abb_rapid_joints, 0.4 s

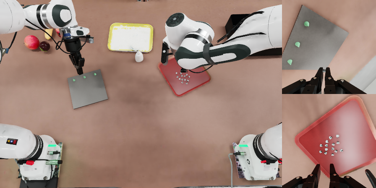R joints 6 19 38 -120 -24 118 -24, 389 -202 128, -6 -28 -96, 99 -10 -3, 22. L joints -9 21 -9 -116 -12 99 33, 376 345 127, -65 -7 -76, -52 -68 51, 9. Camera -93 15 1045, 35 1 -94, 0 -100 -1
T_ROB_R: MoveAbsJ [6.4,19.3,38.4,-120.1,-24.2,118.3,-23.8], vmax, fine, tool0;
T_ROB_R: g_MoveTo 22.5;
T_ROB_L: MoveAbsJ [-8.9,21.1,-8.8,-116.0,-11.8,98.9,33.5], vmax, fine, tool0;
T_ROB_L: g_MoveTo 8.6;

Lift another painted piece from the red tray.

T_ROB_R: MoveAbsJ [23.1,41.8,26.4,-99.7,-37.5,92.6,-11.9], vmax, fine, tool0;
T_ROB_R: g_MoveTo 22.1;
T_ROB_L: MoveAbsJ [-19.0,18.3,-6.3,-129.3,12.4,113.7,10.4], vmax, fine, tool0;
T_ROB_L: g_MoveTo 0.2;
